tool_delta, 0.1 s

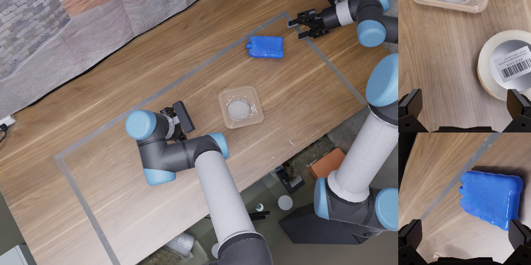R 340 1125 719, -79 62 1, 62 79 -1, 85. L -49 1117 345, 35 91 22, 42 6 -91, 85. Camera 1252, 0 96 29, 100 0 0

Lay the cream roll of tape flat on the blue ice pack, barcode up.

R500500500500500500501 L467567530503508484501
